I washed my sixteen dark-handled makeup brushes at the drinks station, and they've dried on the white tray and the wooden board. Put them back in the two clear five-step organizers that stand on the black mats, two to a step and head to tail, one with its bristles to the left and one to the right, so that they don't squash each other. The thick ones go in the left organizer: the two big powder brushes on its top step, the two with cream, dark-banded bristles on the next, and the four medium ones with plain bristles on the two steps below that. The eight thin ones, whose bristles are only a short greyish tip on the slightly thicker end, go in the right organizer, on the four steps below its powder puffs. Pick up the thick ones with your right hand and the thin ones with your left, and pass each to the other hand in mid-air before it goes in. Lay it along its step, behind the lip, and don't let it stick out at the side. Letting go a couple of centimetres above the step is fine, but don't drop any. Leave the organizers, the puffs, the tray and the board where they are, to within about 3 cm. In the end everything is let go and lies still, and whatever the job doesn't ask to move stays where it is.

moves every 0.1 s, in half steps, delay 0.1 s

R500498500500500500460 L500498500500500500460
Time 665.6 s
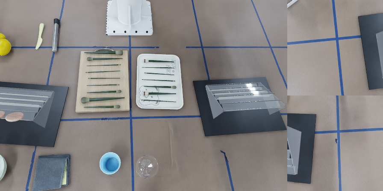C565 R293650339509599494400509499087 L700650354500600499400501503087

R500498500500500500460 L500496500500500500460
R500498500500500500460 L500498500500500500460
hold
R500496500500500500460 L500498500500500500460
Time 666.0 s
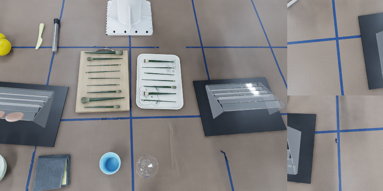C565 R293650339509599494400509499071 L700650354500600499400501503072

R500496500500500500461 L500498500500500500467
R500498500500500500475 L500498500500500500482
R500498498500500500477 L500498500500500500485
R500500498500500500483 L500498498500500500488
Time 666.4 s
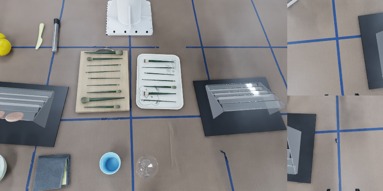C565 R293650339509599494400509499037 L700650355500600499400501503040

R500500498500500500494
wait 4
R500502500
R504504492500502500500
R511506481502504502500
R522510467502508502500
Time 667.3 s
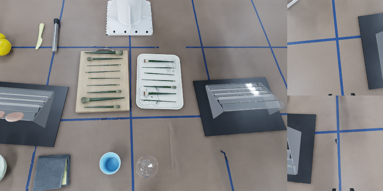C565 R293650339509599494400509499025 L700650354501600499400501503032

R532514452504512504500
R543520438506516504500
R556524423506520506500
R569530409508522506500
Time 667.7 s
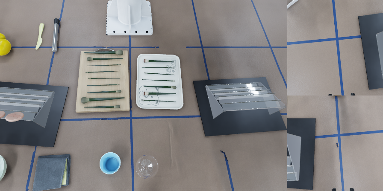C565 R297652333507600495400508504025 L700650354501600499400501503032

R583534398508526508500
R600540389508530508500
R618544382508532508500
R638550377505536510500
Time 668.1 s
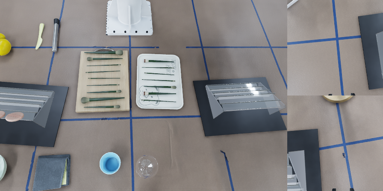C565 R306655322504600497401504514025 L700650354501600499400501503032

R658554374505538510500
R681558373503540510500
R702562376503542510500
R726566381503542510500
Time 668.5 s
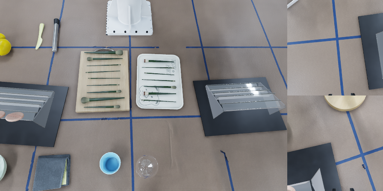C565 R324662306500600500405500530025 L700650354501600499400501503032

R681552413502532508500
R696554420502534508500
R716556427500536508500
R752562430498540508500
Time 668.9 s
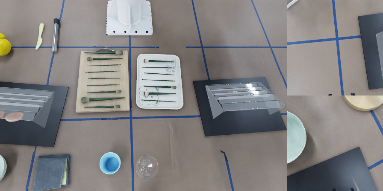C565 R347669294496600501411496544025 L700650354501600499400501503032

R707550448498532506500
R730552457498536506500
R752554468498538506500
R705542478498530504500
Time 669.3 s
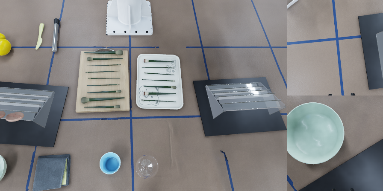C565 R374675287493600501419494558025 L700650354501600499400501503032

R737546488496534504500
R762546501496536504500
R714536505496530502500
R745538518496534502500
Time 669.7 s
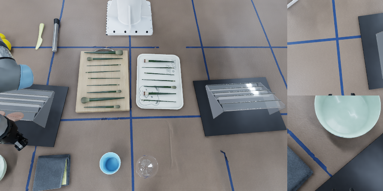C565 R402681284491600501428493569025 L700650354501600499400501503032

R771536533494536502500
R719530531496530500500
R748528548496534500500
R769524565496536498500
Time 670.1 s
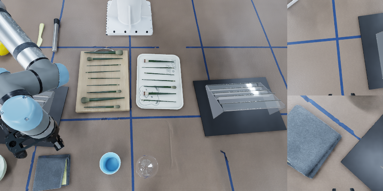C565 R432685287491600501438494579025 L700650354501600499400501503032

R717518557496530498500
R743516574496532498500
R756510591494536498500
R704508576496528498500
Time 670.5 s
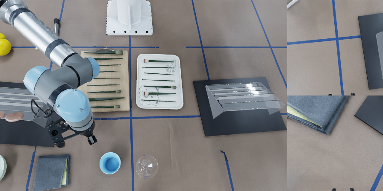C565 R460688294492600500450496586025 L700650354501600499400501503032

R726502593496532496500
R737496610496534496500
R690496592498528496500
R705490606498530496500
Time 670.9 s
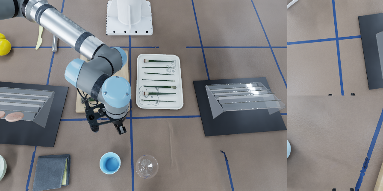C565 R487688305493600500462498592025 L700650354501600499400501503032

R710484619498532494500
R724478635498534494500
R677480609498526496500
R675474615498528494500
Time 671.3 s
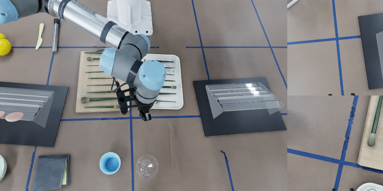C565 R512687318495600500475499597025 L700650354501600499400501503032

R668470619498528494500
R670466627498528494500
R666462628500528494500
R652462624500526494500
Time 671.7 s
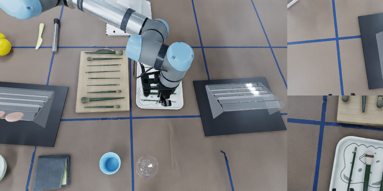C565 R532684332497600499486500599025 L700650354501600499400501503032

R633464611500524494500
R611468596500520496500
R588472576500516496500
R563480557500512496500
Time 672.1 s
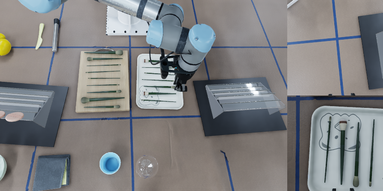C565 R549679345499600500496500600025 L700650354501600499400501503032

R540486538500506498500
R525492523
R513494513
R508496506
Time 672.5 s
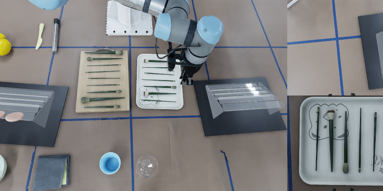C565 R554678350500600500500500600025 L700650354501600499400501503032

R506498504
R504498504
R504500504
R502500502
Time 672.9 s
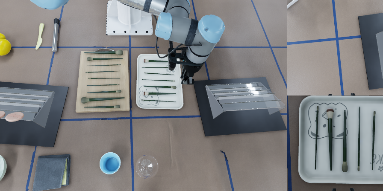C565 R555677351500600500500500600025 L700650354501600499400501503032

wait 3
R470536503
R411598512
R379630516
R391616515
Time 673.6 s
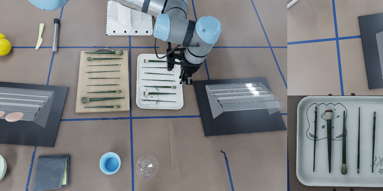C565 R552681351500600500500500600025 L700650354501600499400501503032

R419582512
R452548508
R474524503
R486512501
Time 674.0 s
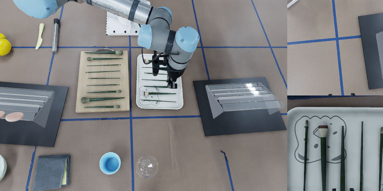C565 R541692353500600500500500600025 L700650354501600499400501503032

R492508500
R496504500
hold
hold
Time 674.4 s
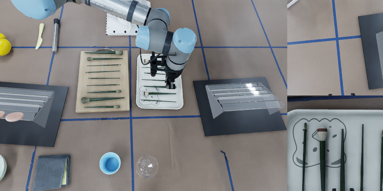C565 R540694353500600500500500600025 L700650354501600499400501503032

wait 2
R500504500
R500510500
R500514500
R498512500
R500512500
R500512500
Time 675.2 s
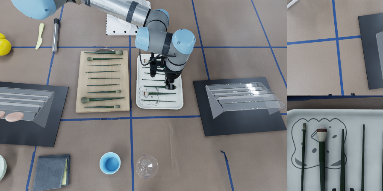C565 R540695353500600500500500600025 L700650354501600499400501503032

R498514500
R500514502
R500510502
R500510502
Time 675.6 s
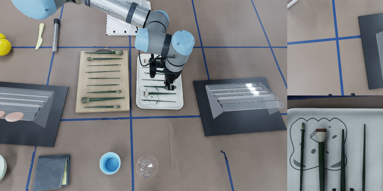C565 R539697353500600500500500600025 L700650354501600499400501503032

R500510500
R498510500
R498508500
R500508500500498500500
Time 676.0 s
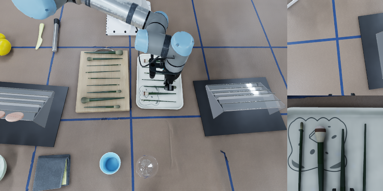C565 R539698353500600500500500600025 L700650354501600499400501503032

R500508500
R498510500
R500506500
R500504500
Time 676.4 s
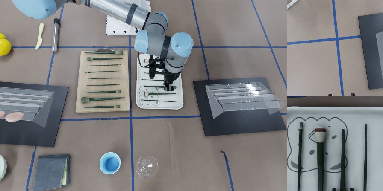C565 R539699353500600500499500600025 L700650354501600499400501503032

R500504500
hold
hold
R500502500
R502502500
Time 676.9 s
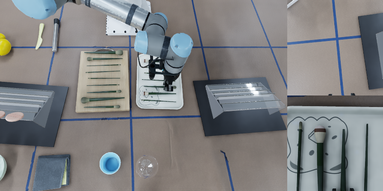C565 R539700353500600500499500600025 L700650354501600499400501503032

hold
R502502500
hold
hold
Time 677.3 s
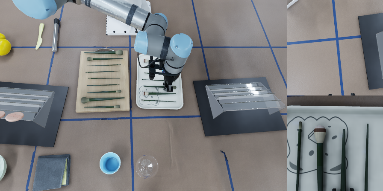C565 R539700353500600500499500600025 L700650354501600499400501503032

R500502500
hold
hold
R500502500
hold
R500504500
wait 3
R498504502
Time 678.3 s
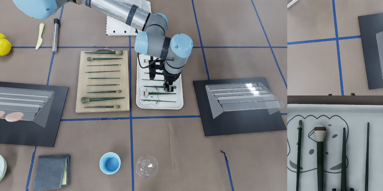C565 R540700353500600500499500600025 L700650354501600499400501503032

R498504502
R498504502
R498504502
R498504502
R498504502
R498504502
R496504502
R496504502
R496504502
R496502502
R496500502
R496498502
R496496502
R496496500
R496496500
R496498500
R496500500
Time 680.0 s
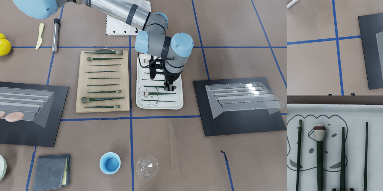C565 R540699353500600500499500600025 L700650354501600499400501503032

R494502500
R494502498
R494502498500500500475
R496502498500500500475
R496500498500500500475
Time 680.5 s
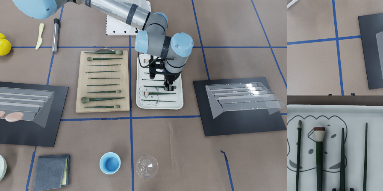C565 R539700354500600500499500600025 L700650354501600499400501503032

hold
R498488498500500500484
R500478498500500500492
R502468498500500500492
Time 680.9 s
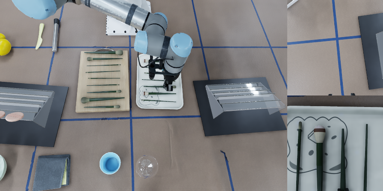C565 R539699353500600500499500600008 L700650354501600499400501503032

R502462500500500500492
R502466500
R502472500
R500482500
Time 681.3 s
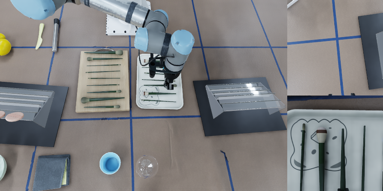C565 R539695353500600500499500600008 L700650354501600499400501503032

R500490500
R500494500
hold
hold
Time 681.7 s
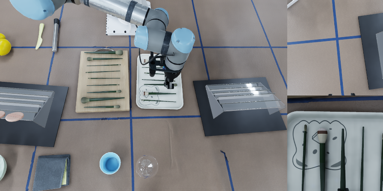C565 R539694353500600500499500600008 L700650354501600499400501503032

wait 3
R506498500498496498492
R516494501494486494492
R534486502489470485492
R554476507483452477492
R572464512474434469492
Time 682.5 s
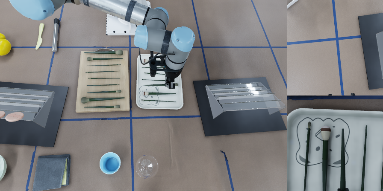C565 R541693353502600498494502600008 L700650354501600499400501503032

R587448516466420462492
R597430521456410458492
R601412527448404455492
R601394531442404455492
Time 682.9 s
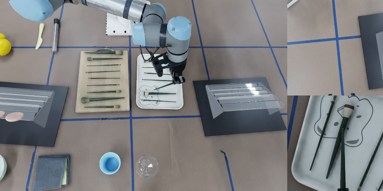C565 R550687354519597488465518592008 L700650354501600499400501503032

R592382535436408457492
R582374538434414459492
R570372538436424461492
R554380537440436467492
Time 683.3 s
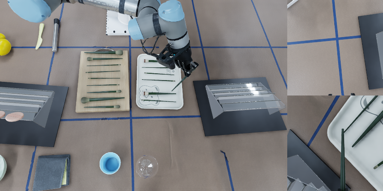C565 R562674357544587477440547564008 L700650354501600499400501503032

R540396532449450471492
R527420525461464480492
R517448519475478487492
R509470512486486491492
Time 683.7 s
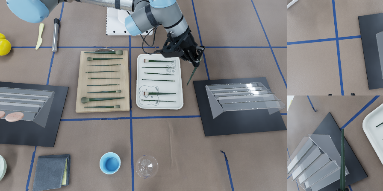C565 R567661361560575471435566537008 L700650354501600499400501503032

R505484510492492496492
R504494506
R502498506
R502500504
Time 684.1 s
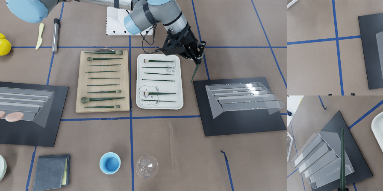C565 R568658361563572470435569531008 L700650354501600499400501503032

R502500504
hold
hold
L467502482500504502500
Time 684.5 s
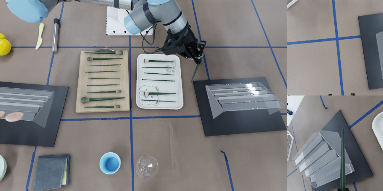C565 R568658362563572470435570530008 L700650354501600499400501503032

L379508438498512508500
L241520389497526520500
L257518398497524518500
L302514422497520516500
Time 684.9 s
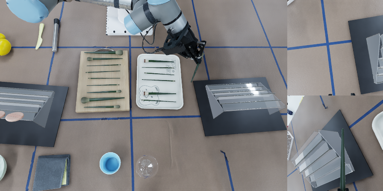C565 R568658362563572470435570530008 L688651348498600498400498507032

L201522423501526524500
L260518446501522520500
L114524455506534534500
L187518474507528528500
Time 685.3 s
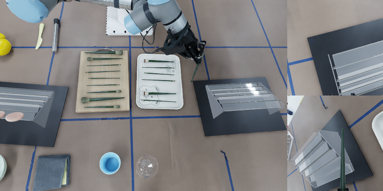C565 R568658362563572470435570530008 L657654338489599499402489517032

L256514488505520522500
L169512522510528531500
L240508525509522524500
L293506524507518520500
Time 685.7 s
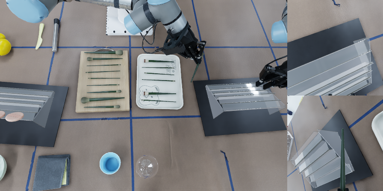C565 R568658362563572470435570530008 L621656336478597503406478527032

L219500560515524529500
L281500551511518523500
L226494582517524529500
L290492568513518521500
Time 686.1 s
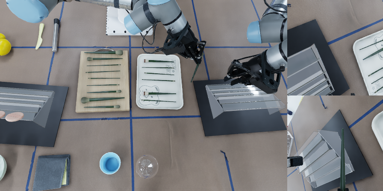C565 R568658362563572470435570530008 L591656341468594510412467534032

L312490571513516519500
L373492550509510512500
L420494534506506508500
L455496520504504504500
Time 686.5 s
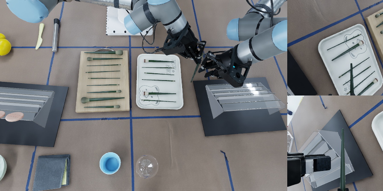C565 R568658362563572470435570530008 L568656348462591517417458538032

L477496511
L488498505
L494498504
hold
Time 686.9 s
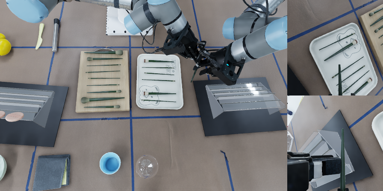C565 R568658362563572470435570530008 L564655350461590519418457538032

hold
hold
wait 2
L500508502500500500491
L500516504500500500491
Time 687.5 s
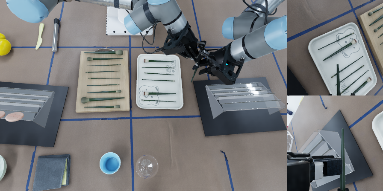C565 R568658362563572470435570530008 L563655350461590519419456538032

L498520506500500500491
L498524506
L498524506
L500522506
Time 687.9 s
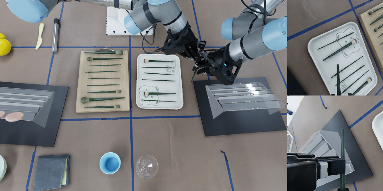C565 R568658362563572470435570530008 L563657351461590519419456539023

L500518504
L500514504
L500510502500500500477
L502506500500500500477
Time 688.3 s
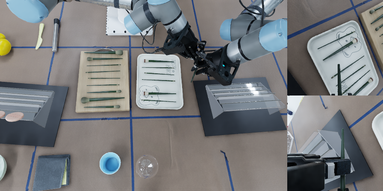C565 R568658362563572470435570530008 L562659352461590519419456539023

L502504498500500500477
L502504498
R500500500500500500519 L502504498500500500485
R500500502500500500519 L500502500500500500493
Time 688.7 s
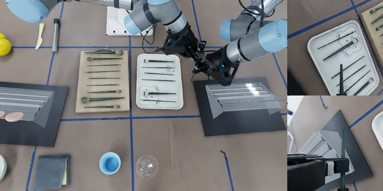C565 R568658362563572470435570530008 L562659352461590519419456539007

R500500502500500500519 L502502500500498500493
R500500502500500500519 L502502500500498500493
R494492504500500500515 L504494500
R488486507 L506488498
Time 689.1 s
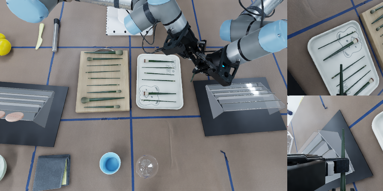C565 R568658362563572470435570530026 L563659352460590519419456538007

R480480509 L508476496
R473478513 L512464495
R477482511 L510468495
R484488507 L508476496
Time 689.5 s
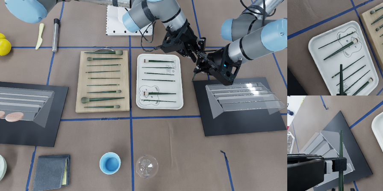C565 R566655363563572470435570530027 L563658351460590519419456538007

R490496505 L504484496
R494500504 L502490498
R496502502 L502494498
R496504502 L500494500
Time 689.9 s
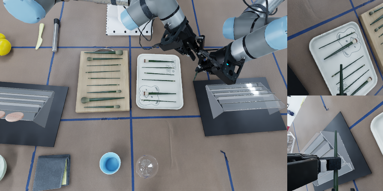C565 R565653363563572470435570530027 L564656351460590519419456538007

R498504502 L500496500
R498504502
hold
hold
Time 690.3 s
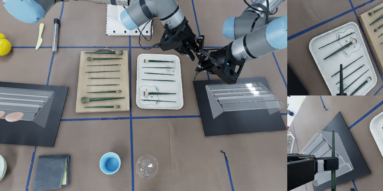C565 R565654363563572470435570530027 L564655351460590519419456538007

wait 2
L504506500498502500493
L516522501492506496493
L534546502482514493493
L556572503471522487493
L578596504459532482493
